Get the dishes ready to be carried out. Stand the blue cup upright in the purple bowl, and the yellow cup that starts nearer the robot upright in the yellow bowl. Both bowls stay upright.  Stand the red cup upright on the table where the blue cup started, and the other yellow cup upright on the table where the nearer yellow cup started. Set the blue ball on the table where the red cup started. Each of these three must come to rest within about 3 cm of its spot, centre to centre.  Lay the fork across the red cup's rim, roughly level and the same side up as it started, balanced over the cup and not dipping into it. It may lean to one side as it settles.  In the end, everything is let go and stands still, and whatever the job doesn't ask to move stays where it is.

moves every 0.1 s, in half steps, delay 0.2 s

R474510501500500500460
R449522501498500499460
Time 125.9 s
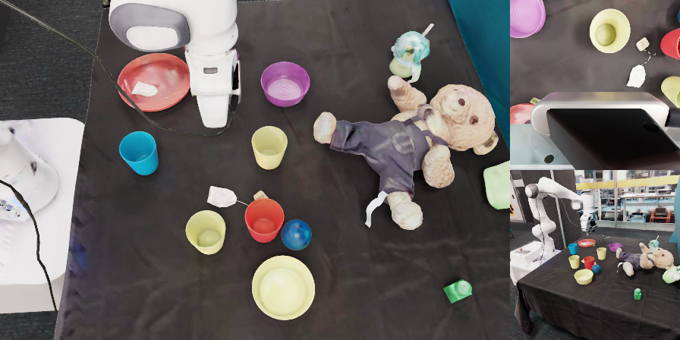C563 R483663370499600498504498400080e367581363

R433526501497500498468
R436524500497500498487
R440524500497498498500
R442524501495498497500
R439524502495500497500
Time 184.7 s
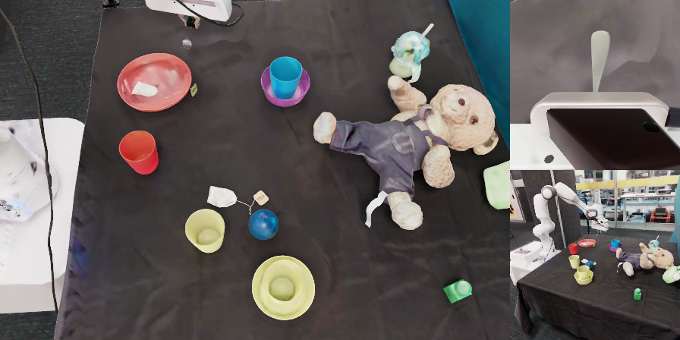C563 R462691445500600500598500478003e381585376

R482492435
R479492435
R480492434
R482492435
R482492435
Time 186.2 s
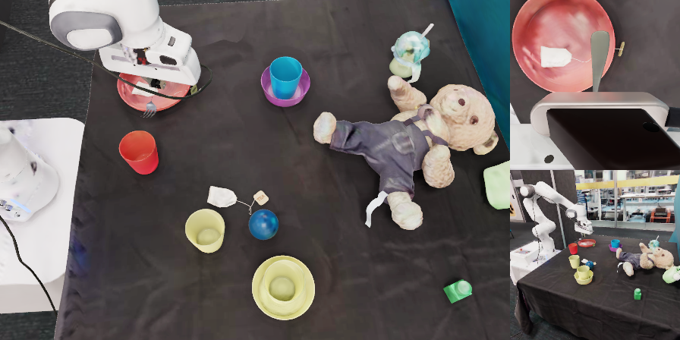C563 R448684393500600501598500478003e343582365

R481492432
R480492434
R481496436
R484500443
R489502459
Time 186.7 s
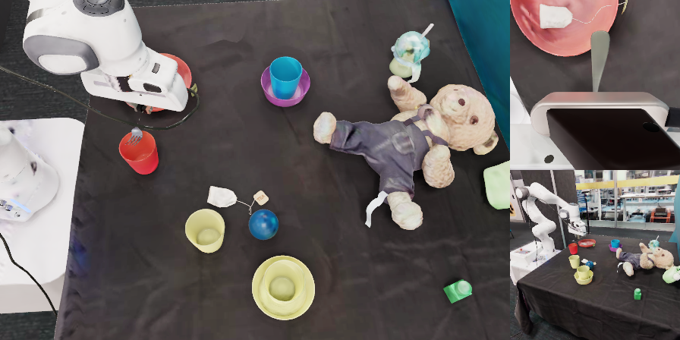C563 R443682377500600501598500478003e334585363

R492510470
R492518477
R493522475
R496516482
R499512486
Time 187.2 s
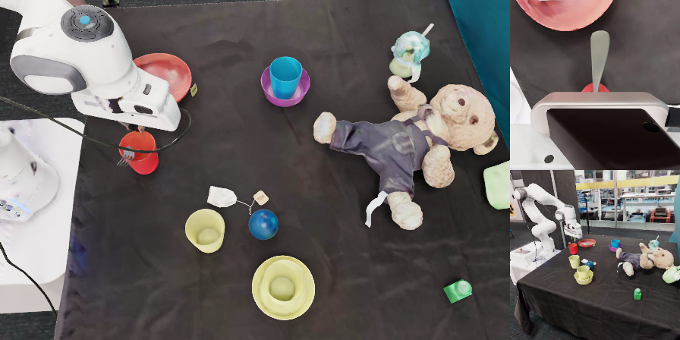C563 R440684366500600501598500478003e330586363

R501510487
R499512486
R498510487
R498510487
R500508491
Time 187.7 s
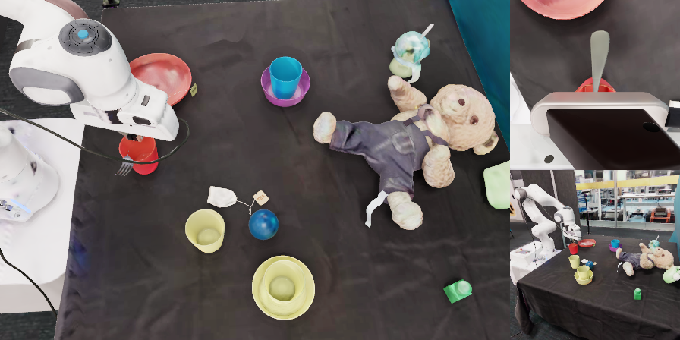C563 R439687362500600501598500478003e331586363

R501506494
R501504498
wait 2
R501508498
R501514498
R501514498
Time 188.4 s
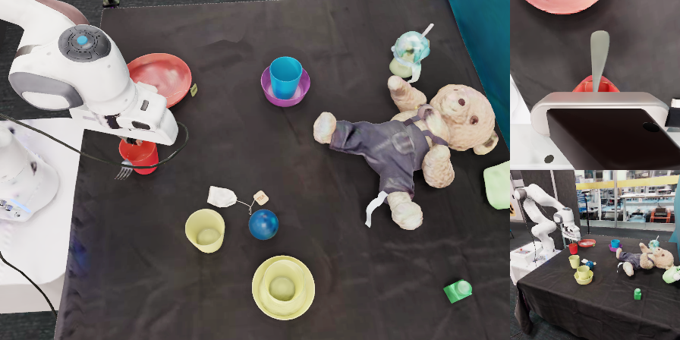C563 R439688361500600501598500478003e331586363

R503510499
R503510499
R502512501
R500510500
R500506500
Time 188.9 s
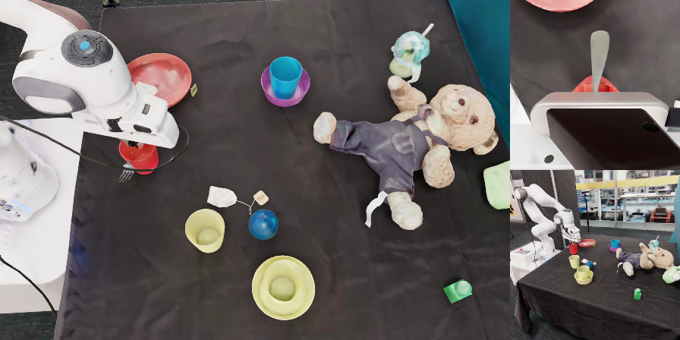C563 R439691361500600501598500478003e333585363

R500500500
hold
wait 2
R500500500500500500518
R500500500500500500518
R500500500500500500510
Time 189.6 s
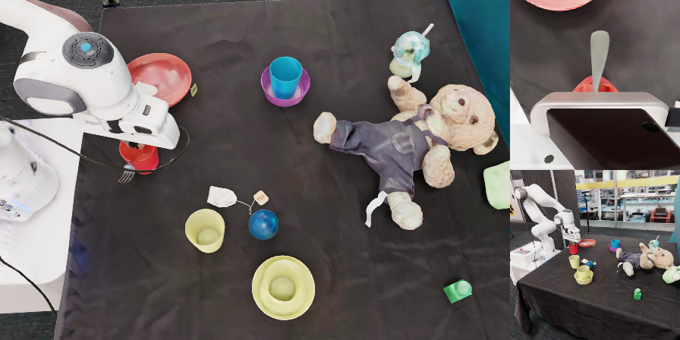C563 R439691361501600501598500478003e334585363

hold
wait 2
R500484500
R500468500
R498444499500500500540
R497434501500500500540
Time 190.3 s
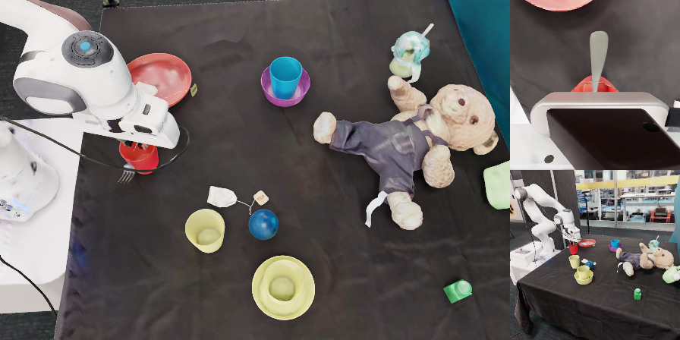C563 R439690361501600501598499478019e333585363

R497430501500500500540
R499430502499500502525
R500442500499502502511
R500454500
R498478499
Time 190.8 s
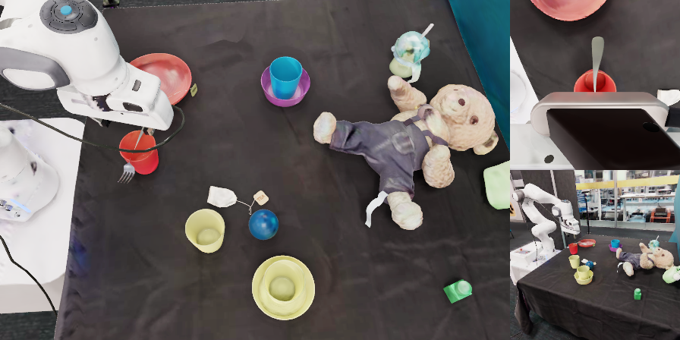C563 R439673361501600501598499478078e324589363

R498494499
hold
hold
hold
hold
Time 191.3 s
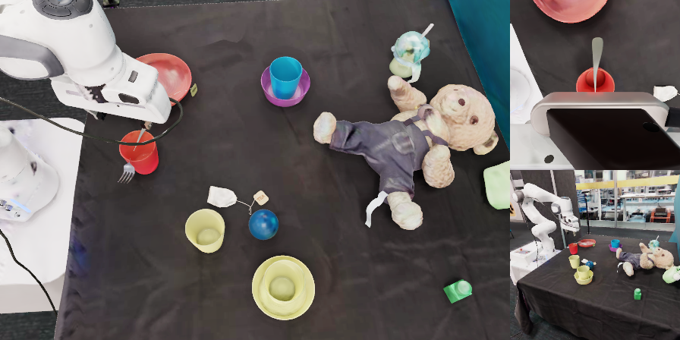C563 R439668361500600501598500478078e322590363

hold
hold
hold
hold
hold
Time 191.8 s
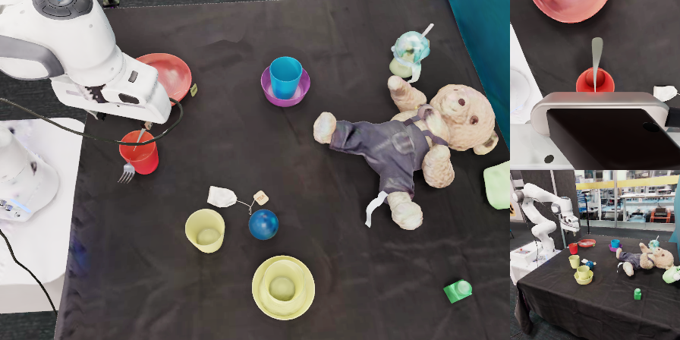C563 R439668361501600501598500478078e322590363

hold
hold
hold
hold
hold
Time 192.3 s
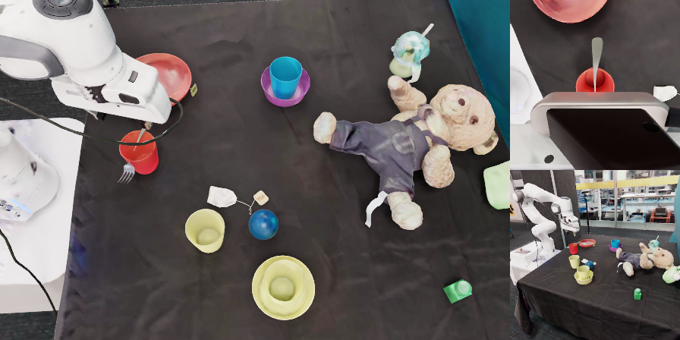C563 R439668361501600501598500478078e322590363

done
